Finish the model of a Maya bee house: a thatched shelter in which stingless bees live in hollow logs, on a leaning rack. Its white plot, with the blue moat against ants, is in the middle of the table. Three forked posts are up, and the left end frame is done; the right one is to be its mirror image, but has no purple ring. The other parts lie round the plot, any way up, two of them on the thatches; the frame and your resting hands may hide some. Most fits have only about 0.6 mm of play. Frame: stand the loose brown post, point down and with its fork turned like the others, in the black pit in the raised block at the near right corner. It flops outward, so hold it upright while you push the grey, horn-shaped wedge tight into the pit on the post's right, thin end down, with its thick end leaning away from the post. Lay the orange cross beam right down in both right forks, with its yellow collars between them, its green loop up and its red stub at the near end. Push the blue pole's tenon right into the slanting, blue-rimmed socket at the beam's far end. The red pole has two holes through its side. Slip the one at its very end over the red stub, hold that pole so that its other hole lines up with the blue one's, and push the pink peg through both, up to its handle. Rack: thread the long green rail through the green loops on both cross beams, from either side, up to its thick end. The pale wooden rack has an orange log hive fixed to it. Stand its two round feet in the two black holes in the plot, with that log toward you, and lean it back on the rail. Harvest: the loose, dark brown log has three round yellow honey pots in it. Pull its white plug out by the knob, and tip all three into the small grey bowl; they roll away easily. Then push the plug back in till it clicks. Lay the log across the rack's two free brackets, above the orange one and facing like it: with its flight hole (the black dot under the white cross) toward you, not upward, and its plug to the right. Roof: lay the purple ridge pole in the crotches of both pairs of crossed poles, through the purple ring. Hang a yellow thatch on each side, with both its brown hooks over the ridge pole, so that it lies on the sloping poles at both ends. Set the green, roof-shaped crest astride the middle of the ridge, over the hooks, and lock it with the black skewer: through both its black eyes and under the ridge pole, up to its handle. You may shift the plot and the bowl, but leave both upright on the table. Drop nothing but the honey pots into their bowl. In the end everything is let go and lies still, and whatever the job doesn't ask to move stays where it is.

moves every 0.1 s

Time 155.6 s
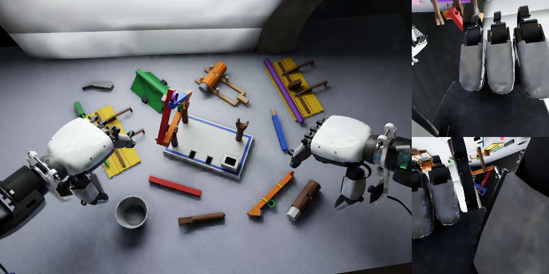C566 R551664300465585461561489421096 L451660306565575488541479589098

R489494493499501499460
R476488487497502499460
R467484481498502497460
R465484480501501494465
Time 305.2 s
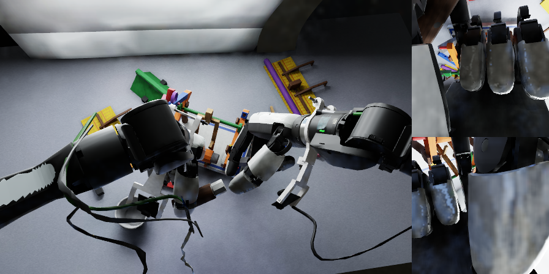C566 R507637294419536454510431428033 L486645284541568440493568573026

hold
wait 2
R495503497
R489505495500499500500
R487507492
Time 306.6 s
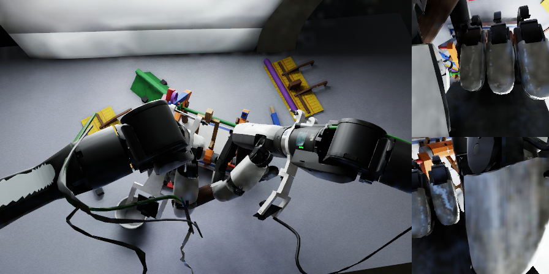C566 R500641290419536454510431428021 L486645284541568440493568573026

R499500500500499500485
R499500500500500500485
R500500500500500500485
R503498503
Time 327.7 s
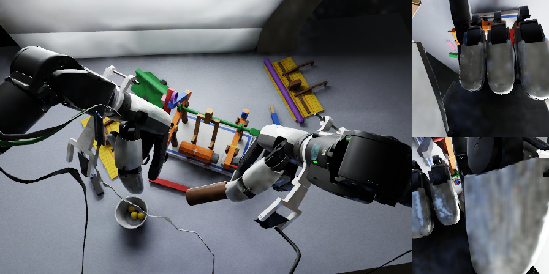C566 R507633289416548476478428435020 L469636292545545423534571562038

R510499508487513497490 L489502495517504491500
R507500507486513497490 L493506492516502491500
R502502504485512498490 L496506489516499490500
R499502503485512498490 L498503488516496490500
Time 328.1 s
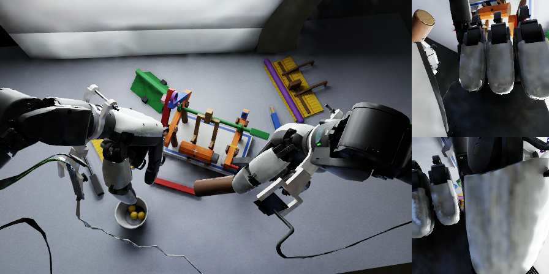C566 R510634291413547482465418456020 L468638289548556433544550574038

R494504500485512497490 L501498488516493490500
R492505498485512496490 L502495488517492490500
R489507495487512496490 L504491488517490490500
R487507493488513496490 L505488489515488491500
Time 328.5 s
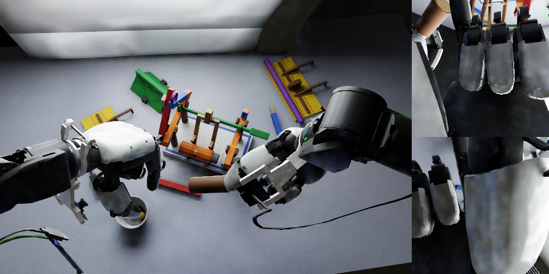C566 R506635291412547491455413479020 L470637285561563452541526587038

R488508490491510496490 L506485491515487492500
R490508488493507497490 L507484493515486493500
R494505491497503498490 L507483495515486493500
R498502494 L507482497515487494500
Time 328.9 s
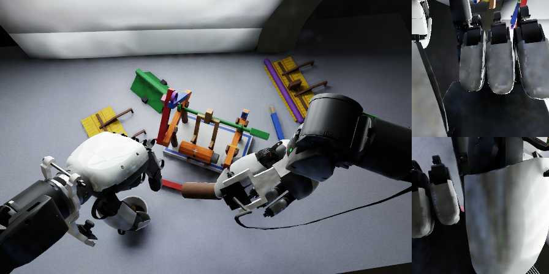C566 R503637288413549496451413490020 L473631283574564477526505596038

R500501498 L507483500516487496500
L508484501517487498500
L511488503515487497500
L512493505514489498500
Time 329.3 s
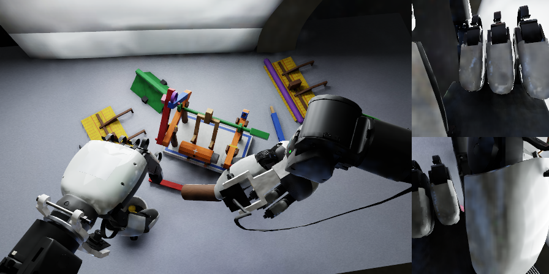C566 R503637288413550496451413490020 L475626284576565505510482598038

L513506507512491501500
L515516507510492502500
L517522503505495501500
L517521499501497500500
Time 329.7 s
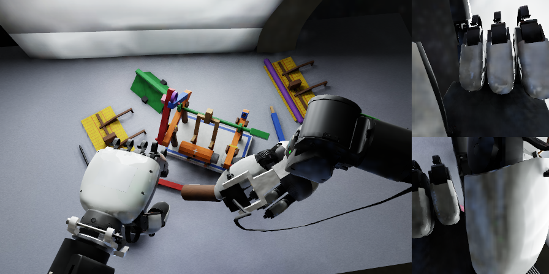C566 R503637287413550496451413490020 L479632287570568520501470595038

L513518499500498501500
L509515501
L507510500500499500500
L506508500
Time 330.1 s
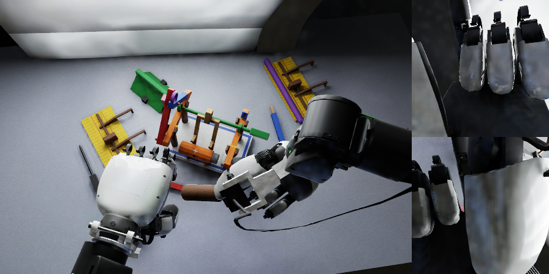C566 R503637287413550496451413490020 L481637288569569522500470595038

L506507499500500500500
L505508499
L504508499500500501500
L504507499
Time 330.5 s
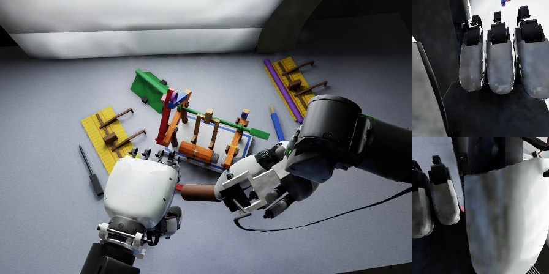C566 R503637287413550496451413490020 L482640287568570522500470595038

L504506499
L503503499
hold
hold
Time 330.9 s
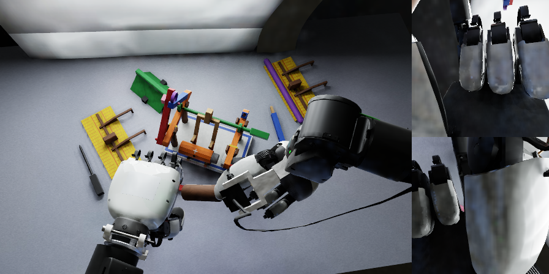C566 R503637287413550496451413490020 L483641287568570522500470595038

hold
L505504501
L508508502
L508507501
L508507500
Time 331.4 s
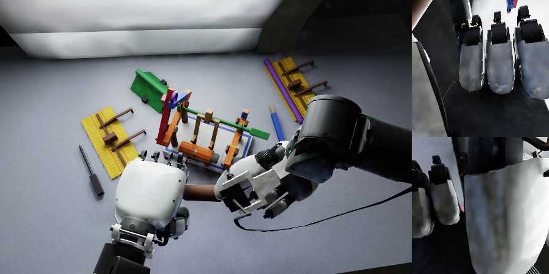C566 R503637287413550496451413490020 L485643288568570522500470595038

L507507501500500499500
L507507501
L506506500499501499500
L506505501
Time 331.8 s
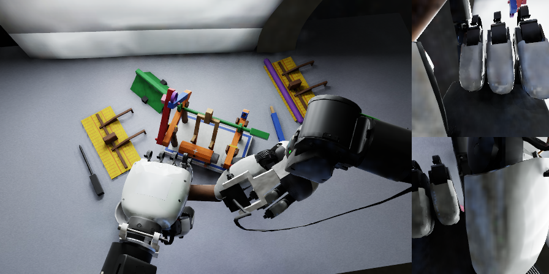C566 R503637287413550496451413490020 L487645289568570522500470595038

L506504502
L507504502500500499500
L505502501
L503501501
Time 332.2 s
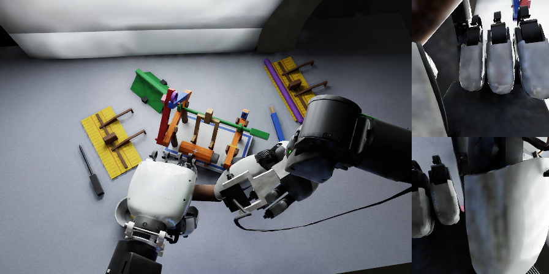C566 R503637287413550496451413490020 L489647289569570522500470595038

L501500501500500499460
L500500501500500499460
L500500500500500500475
L500500500500499500477
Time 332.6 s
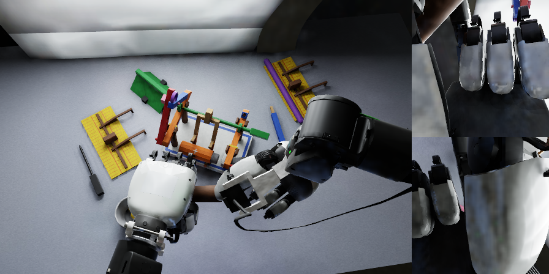C566 R503637287413550495451414490020 L489647289569569522500470595027

L500500500500500500477
L500500500500500500478
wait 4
R500500500500500500518
R500500500500500500518
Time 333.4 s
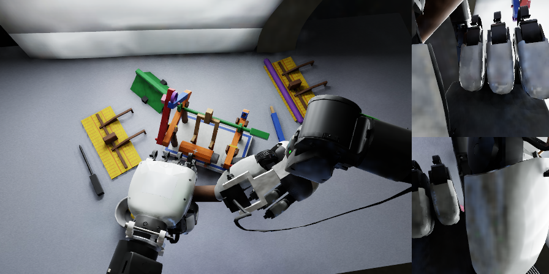C566 R503637287413550495451414490022 L489647289569569522500470595026

R500500500500500500514
R500500499499500500508
R500500499499500500506
R500500500500500500505
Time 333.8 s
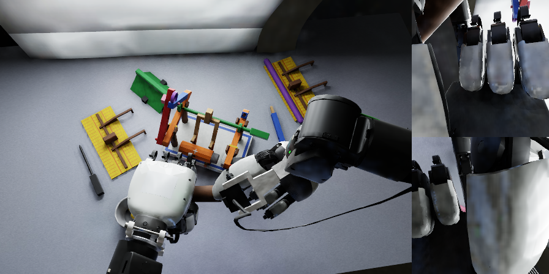C566 R503637287413550495451413491027 L489647289569569522500470595026

hold
hold
R507495500
R513490502
R512491503
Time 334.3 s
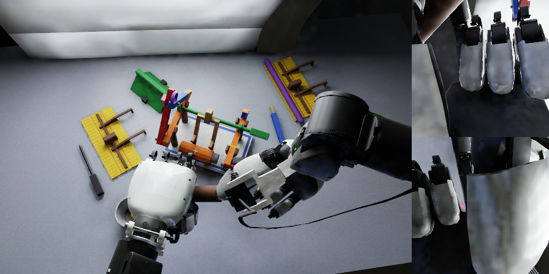C566 R505636288414550495451414491027 L489647289569569522500470595026

R511493504
R511495502
R510495501499501501500
R508496501
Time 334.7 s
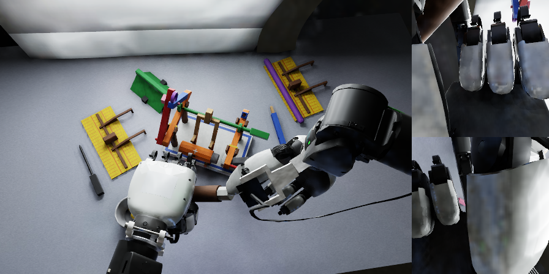C566 R509634288413550495451413491027 L489647289569569522500470595026

R506499504497501502509 L500499498498496502490
R505501506494501503509 L500498496495492504490
R504502508494502503508 L503497494495492502490
R503503506497502501506 L505498493495492503490
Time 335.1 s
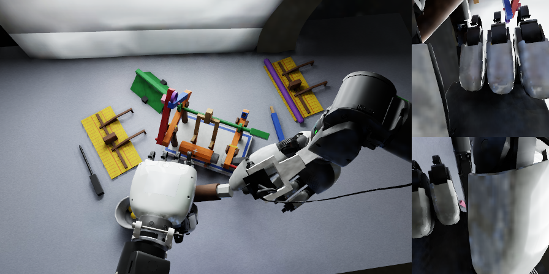C566 R510633290412546492454411497032 L488646288562575525492474596026

R501502503499501500505 L503499494494490505490
L504499495495494501490
L505500496
L502500498
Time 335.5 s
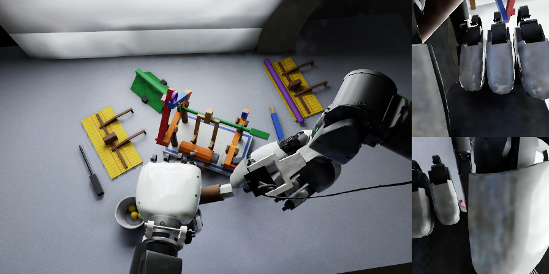C566 R510634290412546492454411497033 L489646287558578525487479597026

hold
hold
hold
R496504499502499502500
R493508498503498504500
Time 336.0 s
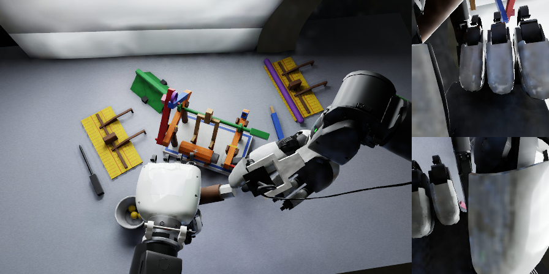C566 R509635290411544492456410496033 L489646287558578525487479597026

R495507498502498503500
R496507498502498502500
R495507499502499503500
R494507498502499503500
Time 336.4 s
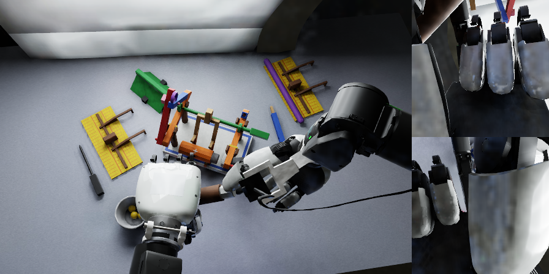C566 R507637290409541492460409493033 L489646287558578525487479597026

R495505498502499502500
R495504499
R494503499
R493503500
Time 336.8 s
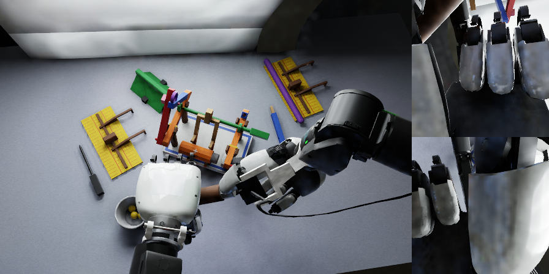C566 R506639289409540492461408492033 L489646287558578525487479597026

R494502500
R496502500
hold
R499500500500500500465
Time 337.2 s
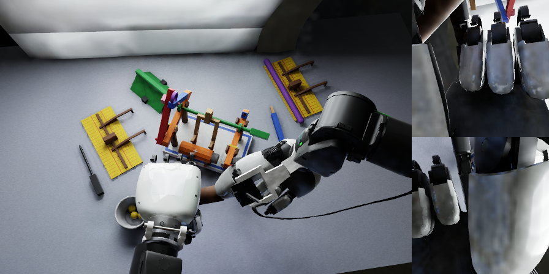C566 R504639289409540491461408491028 L489646287558578525487479597026

R500500500500500500465
R500500500500500500481
R500500500500500499485
R500500500500500499485
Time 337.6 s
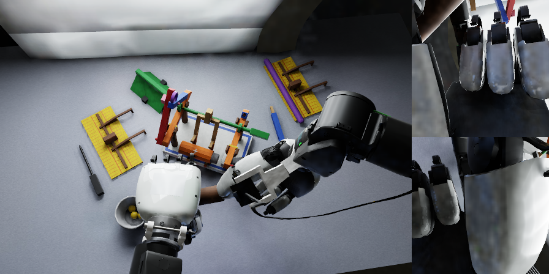C566 R504639289409540491461408491020 L489646287558578525487479597026

R501500500500500500485
hold
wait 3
L500500501500500500518
L500500501500500500518
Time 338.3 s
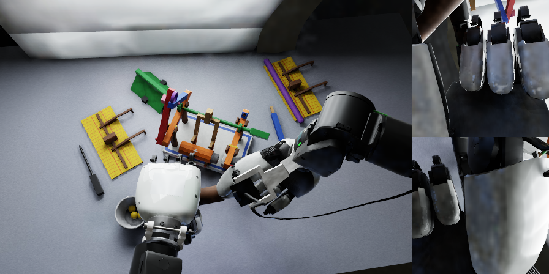C566 R504639289409540491461408491020 L489646287558578525487479597028

L500500500500500500514
L500500500500500501508
L500501500500500501506
L500501500500500500505
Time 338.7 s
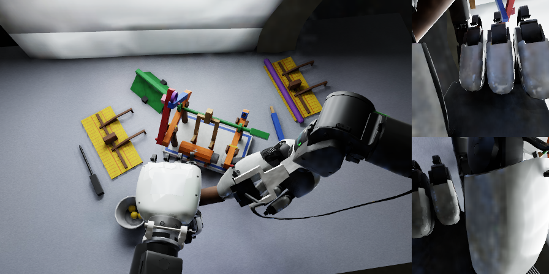C566 R504639289409540491461408492020 L489646287558577526487478597033

L500501499500500500505
L500500499500500500505
L495494498
L490489497
L488485497
L488484498500501499500
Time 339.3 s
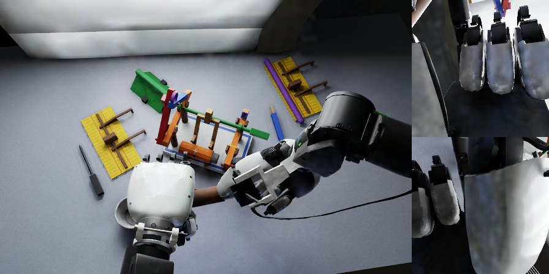C566 R504639289409540491461408492020 L486642286559577525487478597033

R498501502507498498490 L492487501498505497500
R497501503515495495490 L493489504497507496500
R497500499518493495490 L494489508497510495508
R498498496517492496490 L495490510497511495508
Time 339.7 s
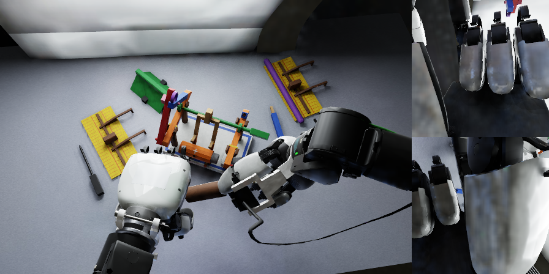C566 R504640291412547495456415472020 L487638286567573513498484599035

R499498493516491496490 L494491511496512495507
R501498494516492496490 L493491510495512494506
R501498493516492496490 L493492509496512495505
R501498493516491496490 L493494508496511496505
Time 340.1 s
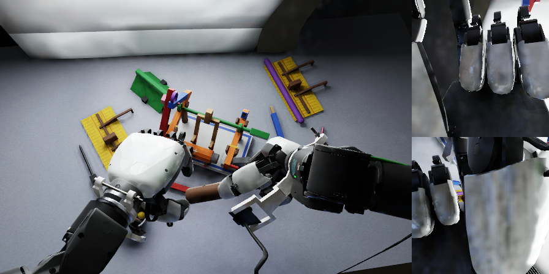C566 R505639290415552497457427448020 L487634289576565496514490599037

R502498494516491496490 L494497506498506499500
R502498494516491496490 L495500503
R502498495516491496490 L498500501
R502498495516491496490
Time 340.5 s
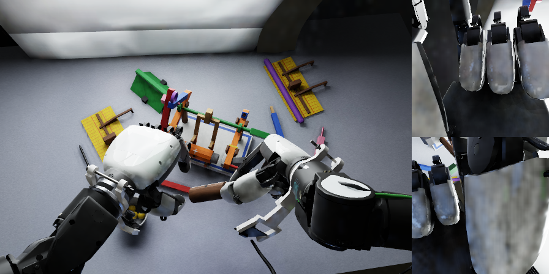C566 R505638290418557500461444427020 L485634291575565493517491598038

R502497496516491496490
R503497496516491496490
R502497497516491496490
R502497497515491496490
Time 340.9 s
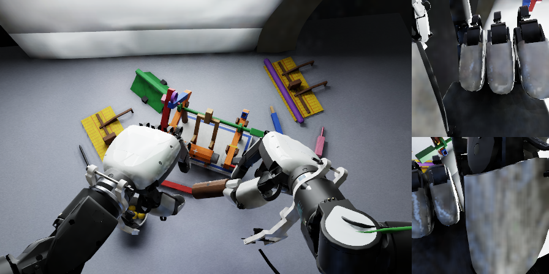C566 R506636291421561505468466412020 L485634291575565493517491598038

R502497497515491496490
R502497497516492496490
R502497496515492496490
R501497495515491495490
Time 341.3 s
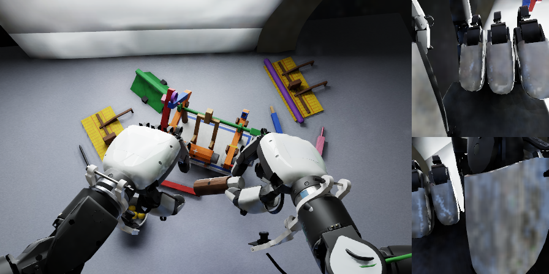C566 R507634291423563510479489403020 L485634291575565493517491598038

R500497495515490496490
R499497494515490496490
R500498493514490496490
R499497492514490496490
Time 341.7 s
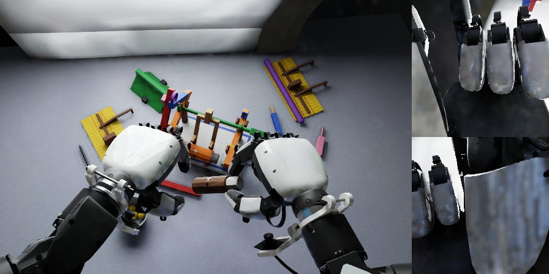C566 R506631290424563514493513401020 L485634291575565493517491598038

R499497493513490496490
R499498493512491496490
R500500495508494497490
R500499496510494497490
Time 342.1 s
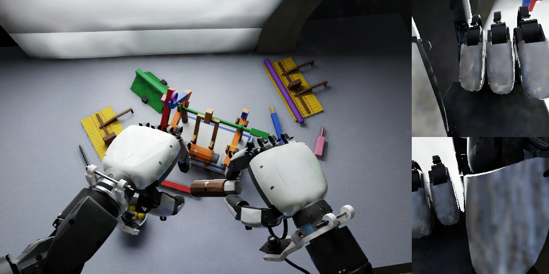C566 R505629287425564515505529405020 L485634291575565493517491598038

R500497498514492497490
R501497500514492497490
R503500502513493495490
R503501503508496497490
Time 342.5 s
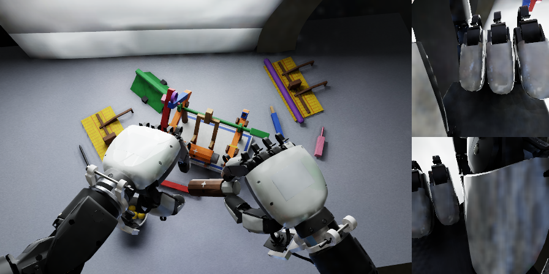C566 R504627287425563518517546413020 L485634291575565493517491598038

R502502502
R502502502
hold
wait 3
L504504498502499498500
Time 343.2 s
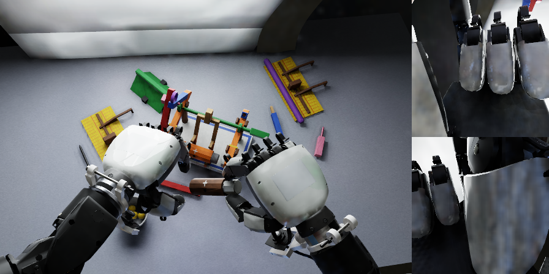C566 R504628287425564519518547414020 L485634291576564494516490598038

L509509496504497496500
L510512496505497497500
L513510495505498496500
L510506497503499497500
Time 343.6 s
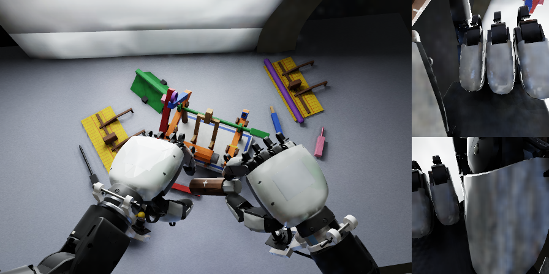C566 R504628287425563519518547414020 L488637290579561501511484598038

L508505499503499497500
L507505499503498497500
L506507499503498497500
L505505499
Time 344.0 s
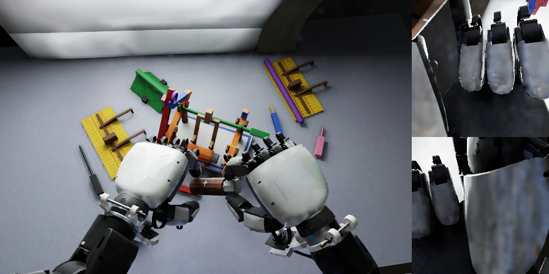C566 R504628287425563519518547414020 L491639290582558505508480598038

L505504500
L506504501
L507505501
L505503500
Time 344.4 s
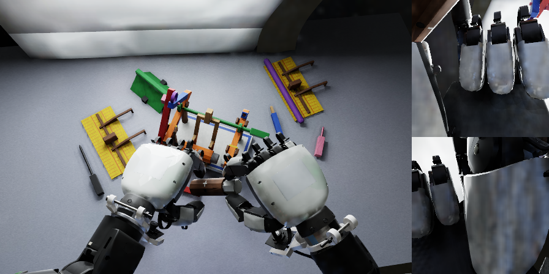C566 R504628287425563519518547414020 L492640290582557505508479597038

L502502500
L500501500500499500460
L500500500501499500460
L501500500500500500476
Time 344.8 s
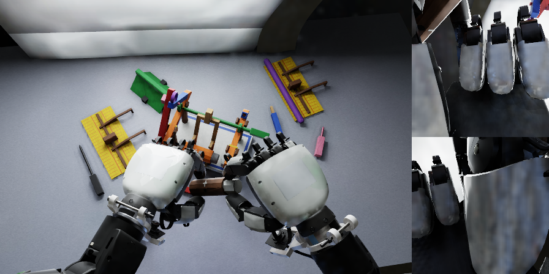C566 R504628287425563519518547414020 L493640290582557506507479597027

L500501500500500500477
L500501499500500500477
L500500500500500500477
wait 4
R500500500500500500518
R500500500500500500518
R500500500500500500514
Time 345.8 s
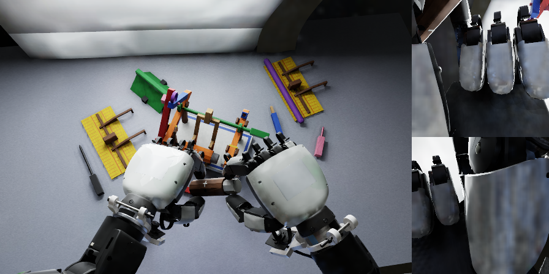C566 R504628287425563519518547414024 L493640290582557506507479597027

R500500500500500500508
R500500500500500500506
R500500500500500500505
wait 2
R505495497
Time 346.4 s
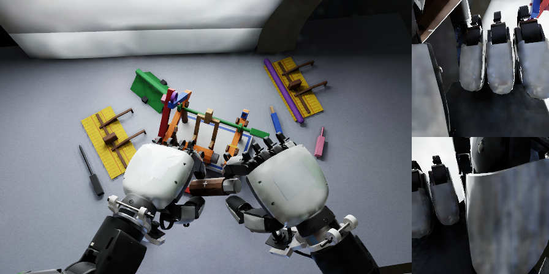C566 R505627287425563519518547413027 L493640290582557506507479597027

R510490495
R515489496
R517489498
R522495503501503496500 L498503507506499505490
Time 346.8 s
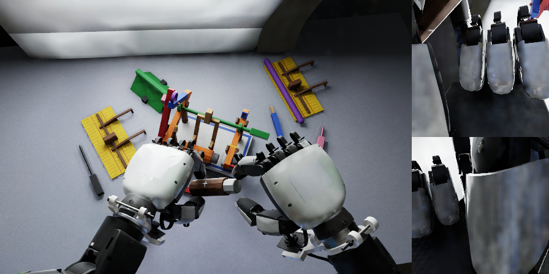C566 R509624286425563519518547414027 L492641290581559507508477597027

R525498508502505494500 L495506515511499510490
R530503514501507492500 L496507519512499509490
R534505517501508492500 L496507518512499509490
R530505516501507493500 L497505514510499507490
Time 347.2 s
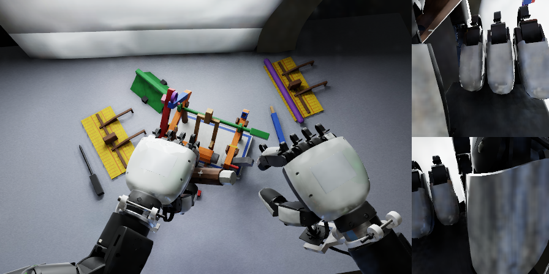C566 R519624290432568525515547413027 L489643297571568518510464593027

R531506517502507492500 L498505516511499508490
R533506518502508491500 L496507520514499510490
R524504513501506493500 L498505513509499506490
R511501506501502497500 L499506513509499506490
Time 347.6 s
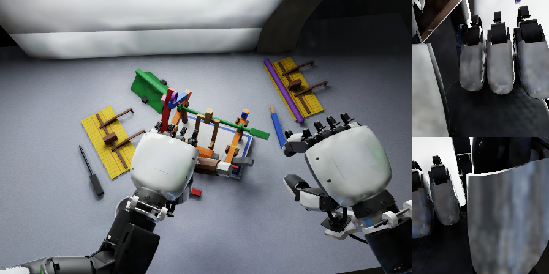C566 R529626296440574532512547413027 L487645303562573530514452587027

R503500501 L497506518512499510490
L495508522515499511490
L496508522515499511490
L496509522515499511490
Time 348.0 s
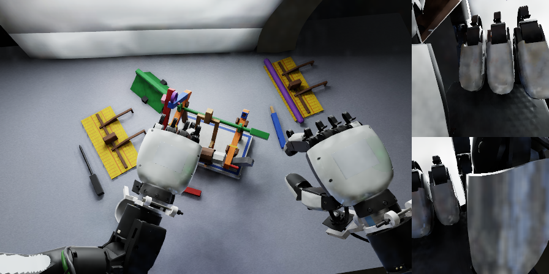C566 R529626296440574532512548413027 L484648312548575546522439576027

L497509521514499511490
L499506513508499506490
L503508510505500503490
L503508510504500502490
